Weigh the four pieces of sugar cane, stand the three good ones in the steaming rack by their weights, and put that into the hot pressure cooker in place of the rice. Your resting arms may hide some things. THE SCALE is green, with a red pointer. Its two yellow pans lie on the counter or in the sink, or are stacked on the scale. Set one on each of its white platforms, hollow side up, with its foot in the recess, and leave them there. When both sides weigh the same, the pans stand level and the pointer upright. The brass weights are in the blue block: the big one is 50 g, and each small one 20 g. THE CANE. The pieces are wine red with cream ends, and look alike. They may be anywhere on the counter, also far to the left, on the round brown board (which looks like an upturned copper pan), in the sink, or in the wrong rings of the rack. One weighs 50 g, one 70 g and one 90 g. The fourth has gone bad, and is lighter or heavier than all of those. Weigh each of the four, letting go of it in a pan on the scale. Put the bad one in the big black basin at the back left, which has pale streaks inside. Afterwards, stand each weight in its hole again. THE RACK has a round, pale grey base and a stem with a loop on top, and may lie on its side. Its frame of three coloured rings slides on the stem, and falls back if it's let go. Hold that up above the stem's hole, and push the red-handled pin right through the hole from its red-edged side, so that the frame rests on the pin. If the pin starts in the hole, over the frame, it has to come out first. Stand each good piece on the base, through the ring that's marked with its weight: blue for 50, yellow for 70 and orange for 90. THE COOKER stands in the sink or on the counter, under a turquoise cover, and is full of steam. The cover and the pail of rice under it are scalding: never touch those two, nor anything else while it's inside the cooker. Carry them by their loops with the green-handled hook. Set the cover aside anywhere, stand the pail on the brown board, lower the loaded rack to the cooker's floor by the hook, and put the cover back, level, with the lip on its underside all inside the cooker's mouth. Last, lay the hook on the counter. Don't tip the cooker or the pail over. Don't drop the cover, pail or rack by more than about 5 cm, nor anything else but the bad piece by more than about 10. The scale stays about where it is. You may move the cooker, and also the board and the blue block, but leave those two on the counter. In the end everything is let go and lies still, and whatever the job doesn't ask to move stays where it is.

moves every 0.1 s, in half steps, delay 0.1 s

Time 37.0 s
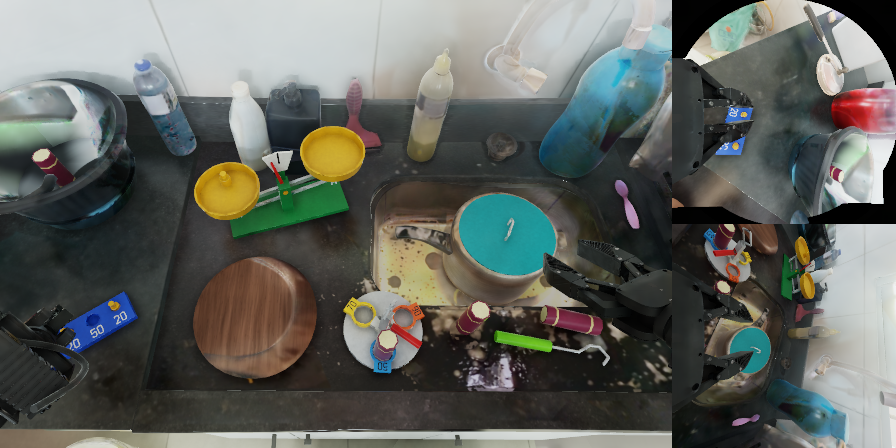C560 R585635323471557576593500536057e660620225 L389653301451577541564500576026e428623198

L497546505
L494562507e504502491
L499552504e500496490
L499536498
L499518498498500500474
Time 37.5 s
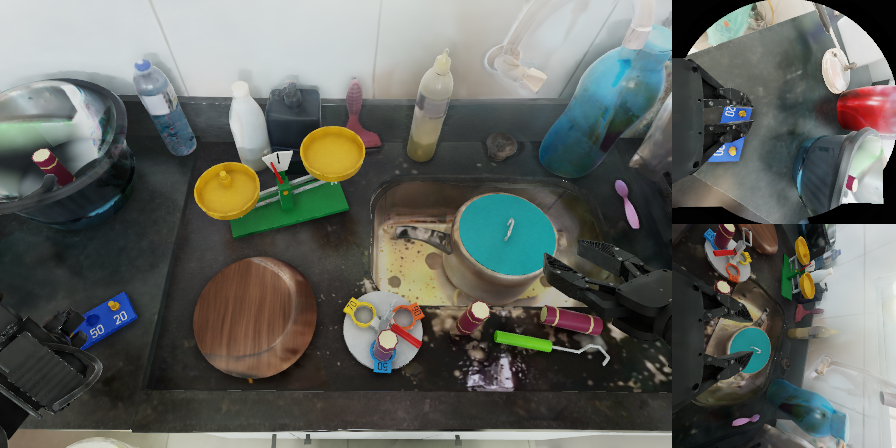C560 R585635323471557576593500536057e660620225 L388663303451576542565500576026e429624197

L500508498500500500474
L500506498500500500484
L502506499500500500492
L502506499498500500492
L503506497499500498492
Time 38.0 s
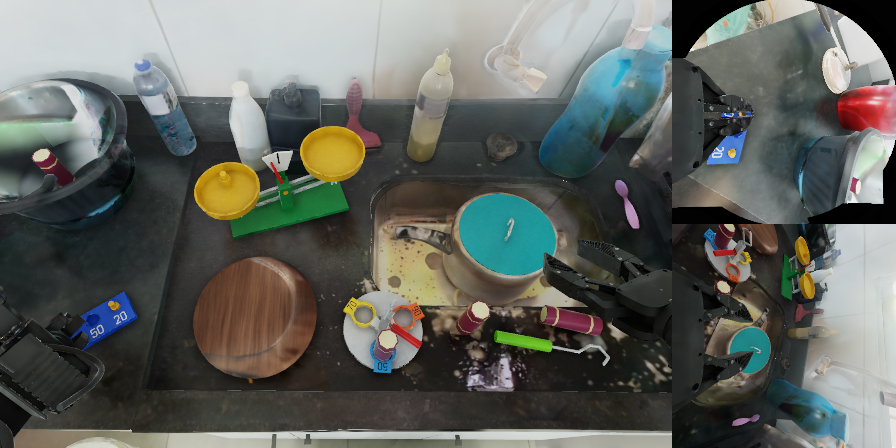C560 R585635323471557576593500536057e660620225 L388664303450576542565500576009e429624197

L502504499
L502504499
L502504499
L502504499
L502504499
L500504498
L500504498
L502504499
L502504499
L500504498
L500504498
L500504498
L500504498
L500502498
L500498498
L500496498
L500492500
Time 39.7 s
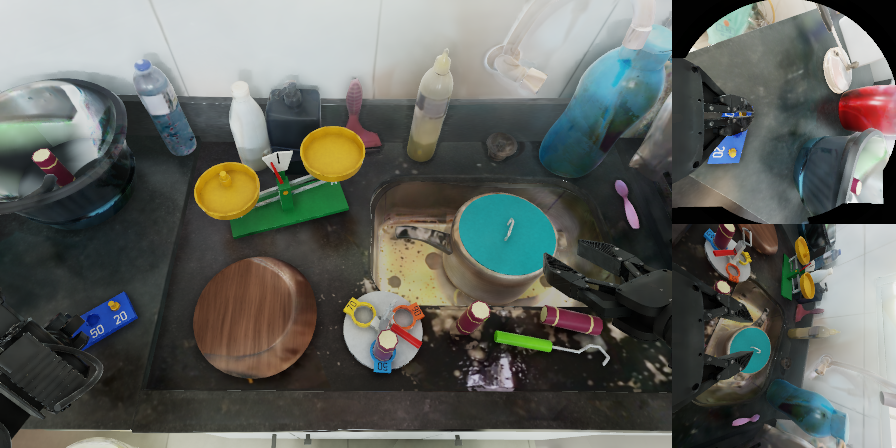C560 R585635323471557576593500536057e660620225 L388664303451577542565500576009e429624197

L498486501
L495482503
L495476503
L493472502
L503454513503502503492e479472503
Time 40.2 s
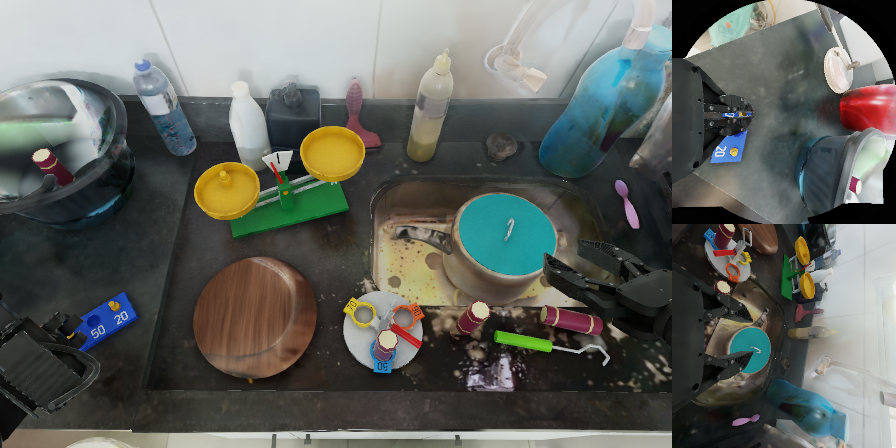C560 R585635323471557576593500536057e660620225 L388662302452578541565500576009e428622198

L513440522503506503492e470462507
L545442552501520504492
L572450577501530504492
L591452592501536502492
L597450595504536501492
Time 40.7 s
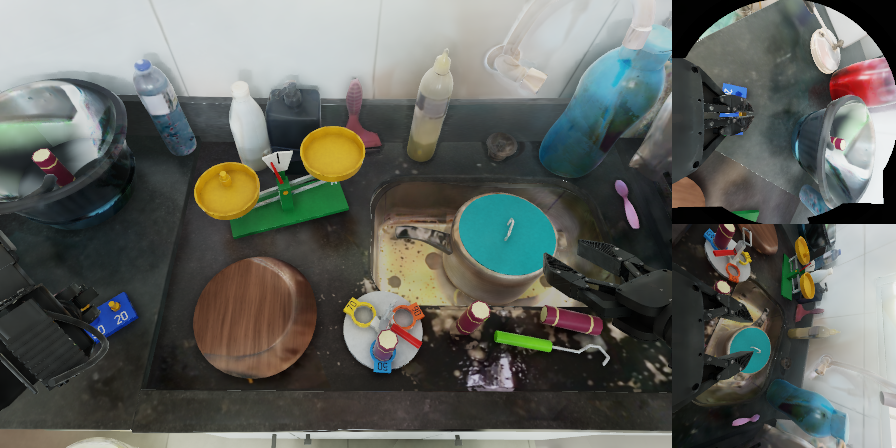C560 R585635323471557576593500536057e660620225 L400652314459578548576500565009e420613204

L596448597503538503492e455416569
L596450597501538502492e457394576
L593452594501538502492
L591454594501538502492
L591452594501536504492
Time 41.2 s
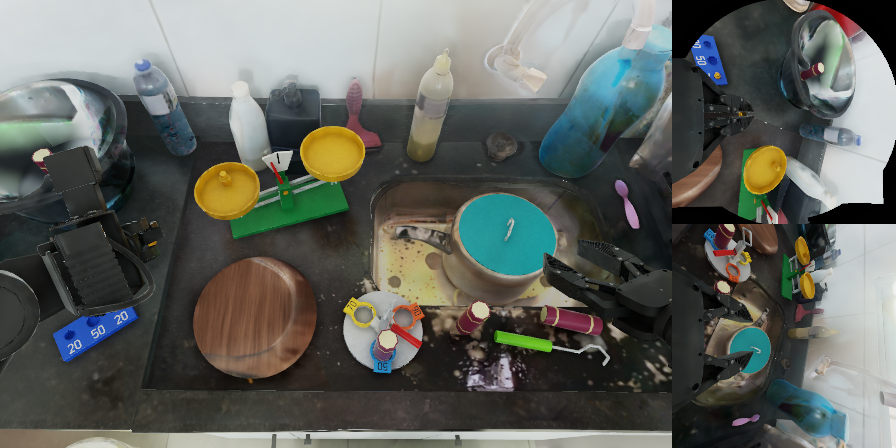C560 R585635323471557576593500536057e660620225 L427641338480577560594498534009e412590223

L589452591501536506492
L574472575501532506492
L563488562501526504492e537436570
L538528538501514502492
L518562521
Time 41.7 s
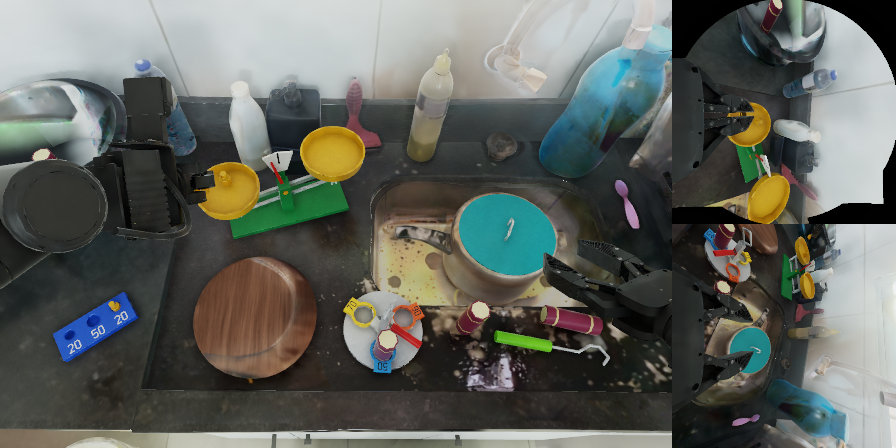C560 R585635323471557576593500536057e660620225 L446635357496577564600500507009e417559244

L508570502
L508552500
L508522502500502500517
L506504501500502500517
L506502499500502500513
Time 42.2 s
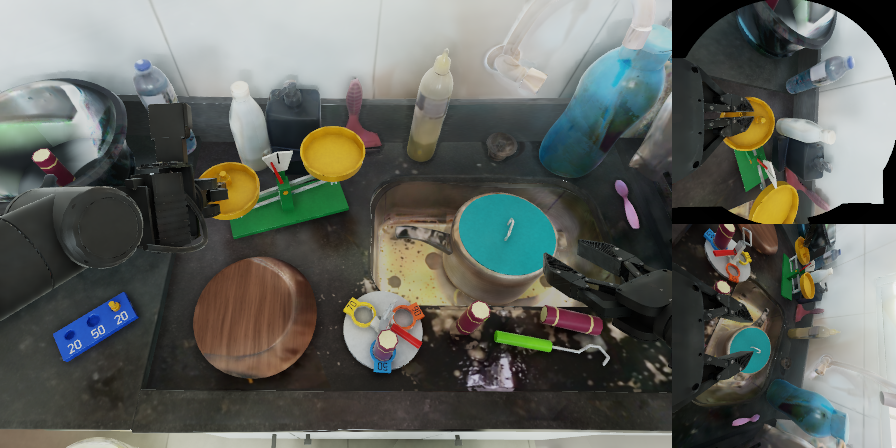C560 R585635323471557576593500536057e660620225 L447647359496577564600500506015e418561249

L505496503502502500505
L503494503
L503494503
L505496503
L503496503
L501496502
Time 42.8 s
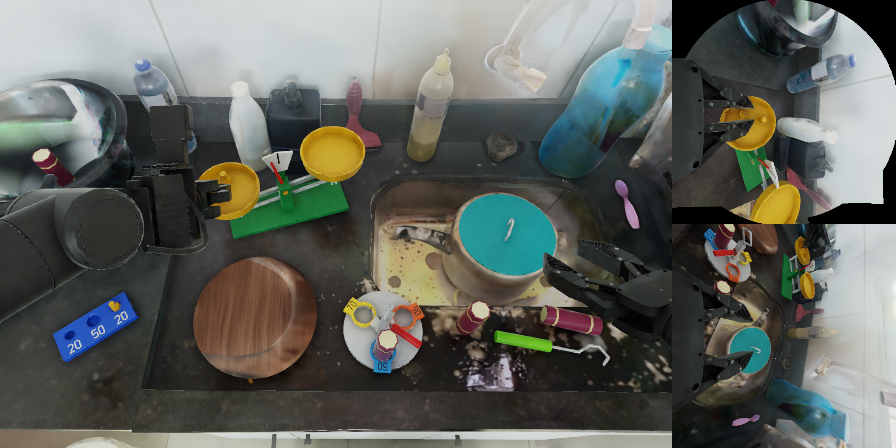C560 R585635323471557576593500536057e660620225 L448647358496577564600500506024e418561249

hold
hold
R485502494500498500487 L502486500
R470504489500496500487 L502474500
R434506474502490500490 L500450502
R407510466502484500500 L498432501
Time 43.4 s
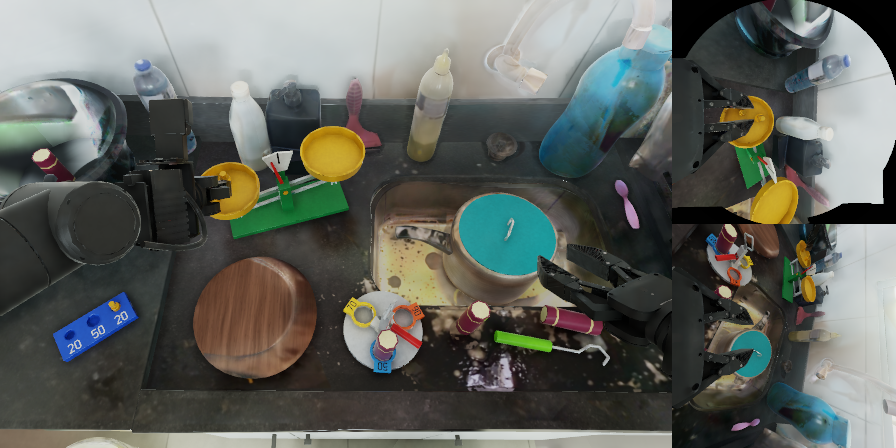C560 R580636321470558576593500537047e659622228 L448643358497577564600500505024e418560248

R383512456500480502500 L497438505
R375510454502478500500 L496454507
R368510450501476502500 L496480501
R370510450501478502500e406568556 L495492503
R370512450501478502500e398564550
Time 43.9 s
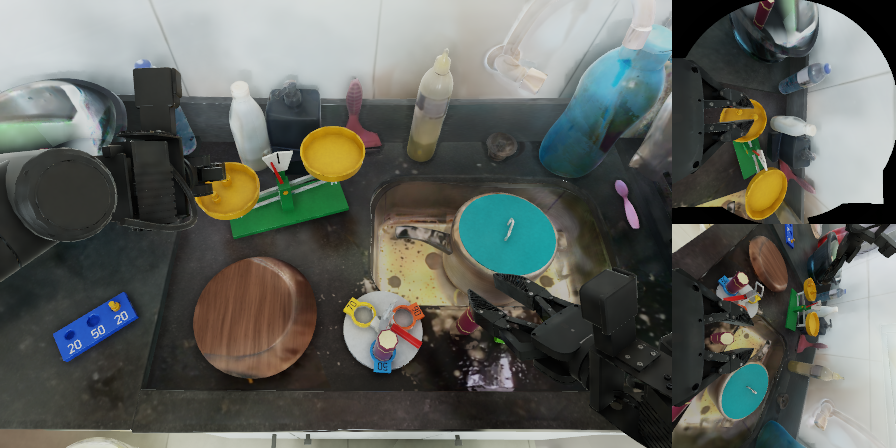C560 R552640310458557570586500552045e647632241 L449633359497576564600500505024e418557246

R368512450501478502500
R380512453500480500500
R387512455500480502500
R421506469501486502500
R450506476500490500500
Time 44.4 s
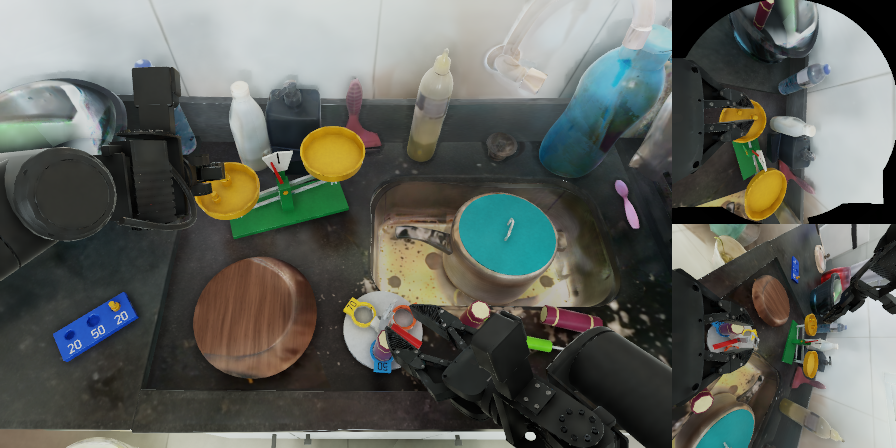C560 R523643299446556563576500565045e624644249 L448633359496576565600500505024e418557246

R478502491
R494500499
hold
hold
R500514500
R500526500
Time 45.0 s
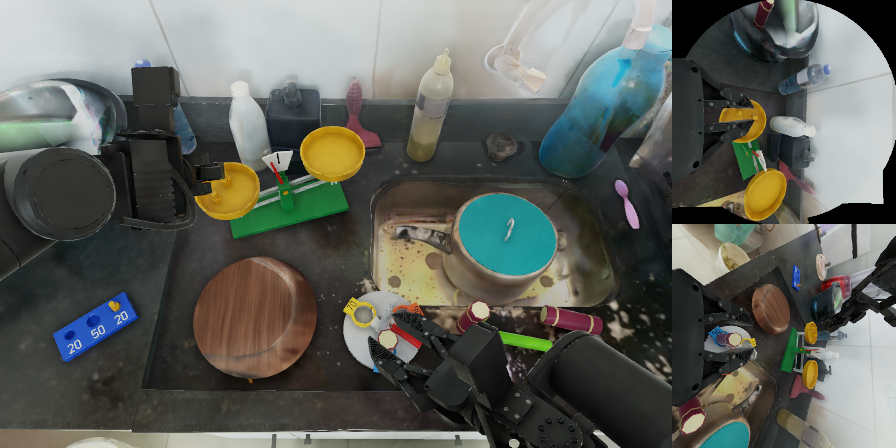C560 R518644297444556561574500567045e620645249 L448633359496576565600500505024e418557246

R501552496
R501568496
R504560491
R502542490
R501520494498500500460
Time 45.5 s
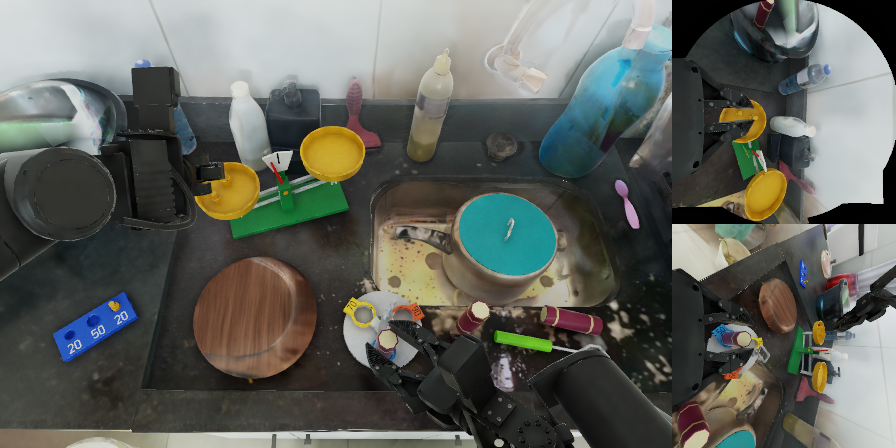C560 R518655297444555562574500567045e626646243 L448633359496576564600500505024e418557246

R501508496498500500460
R500502498500500500466
R500502498500500500469
R500502498500500500469
R500502498500500500469
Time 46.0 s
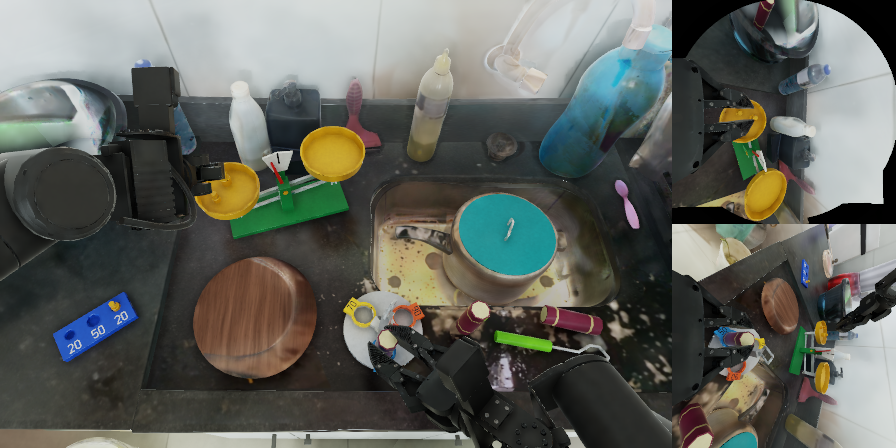C560 R518657297444556562574500567032e627645242 L448633359496576564600500505024e418557246

hold
hold
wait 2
R500498500
R500496500
R500494500
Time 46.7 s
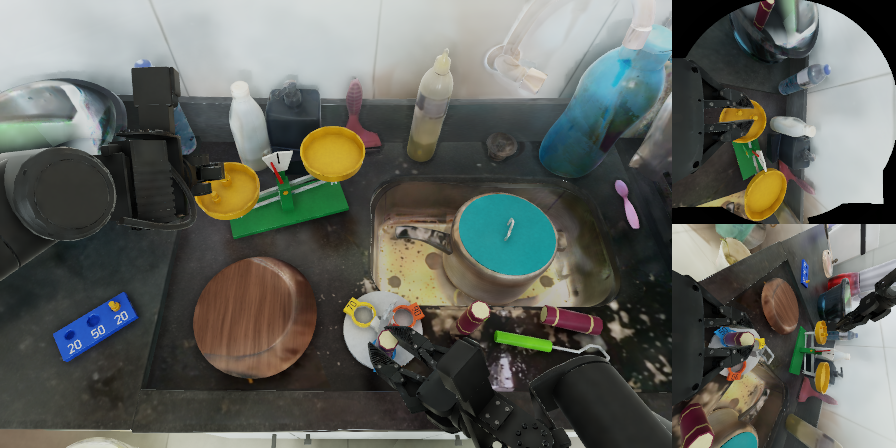C560 R519657297444556561574500567032e627645241 L448633359496576564600500505024e418557246

R500492502
R497486503
R497482503
R497480505
R499480506
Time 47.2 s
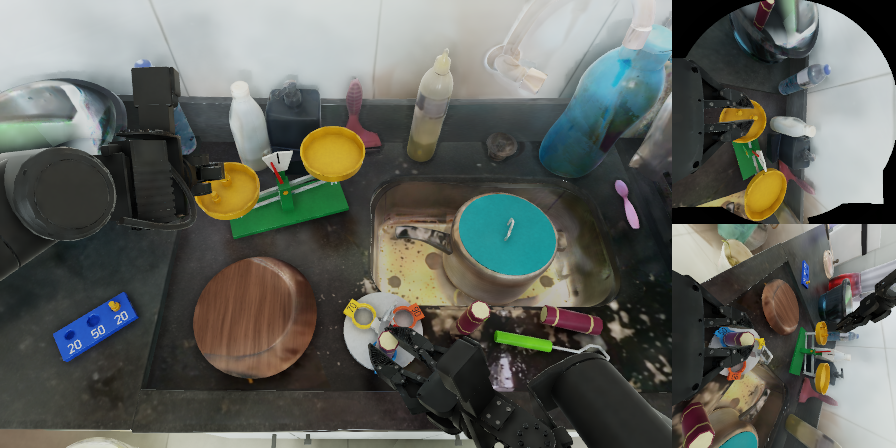C560 R518656296444557561574500568032e626646242 L448633359496576564600500505024e418557246

R498476508
R498472508
R498444508
R499420506
R497394514
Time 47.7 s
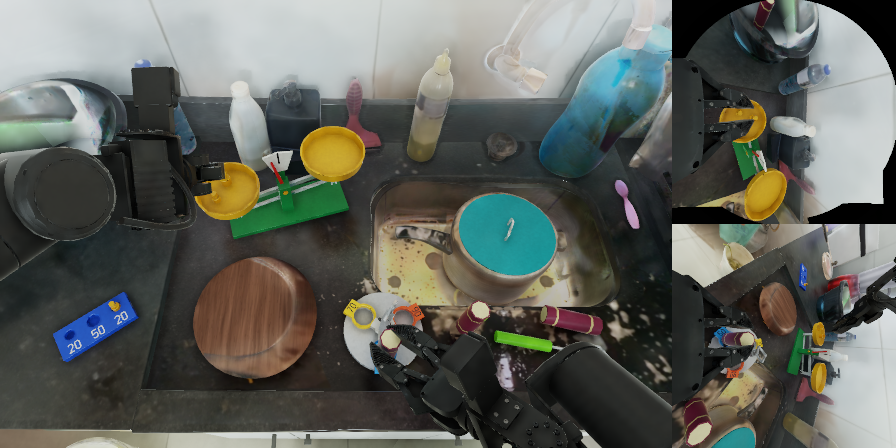C560 R519649295445558560573500568032e622644248 L448633359496576564600500505024e418557246

R497384514
R494368523e567304718
R500360533509498496490e560260697
R493360562509494496490e532288633
R486360591511492498490e518326580
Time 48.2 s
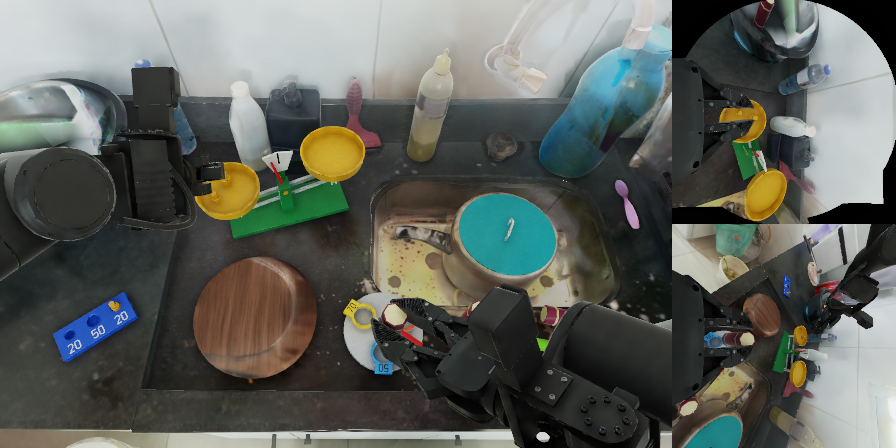C560 R517622297442559557572503569032e625618280 L448633359496576564600500505024e418557246

R479392621510492500490
R473424629508490502490
R471454637504490501490
R469468637504488501490
R470482635502486500490
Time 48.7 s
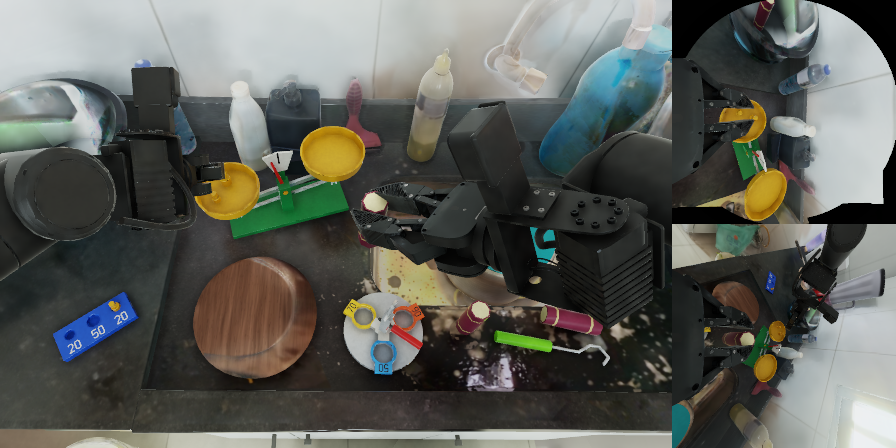C560 R509604327436557552563500578032e624593291 L448633359496576564600500505024e418557246

R468488634500486502490
R468492634500488502490
R466496632502488500490
R466510626502486500490
R467520620500486500490
